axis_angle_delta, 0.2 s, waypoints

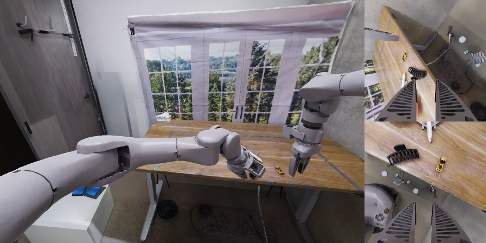R 550 -485 125, 3 -10 -99, 30 -95 10, 39. L 555 -270 125, 40 -52 -76, -46 60 -65, 46. Base. Camera 41 26 616, 91 0 -42, 0 -100 -1

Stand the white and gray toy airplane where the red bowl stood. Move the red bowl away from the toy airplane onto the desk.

right position: -0.1 -0.1 0.0; rotation: -0.30 0.89 -0.36 0.2; gripper: 3.9
left position: 0.0 0.0 0.1; rotation: -0.75 0.25 0.62 0.4; gripper: 4.7
base: 1.1 0.1 0.2
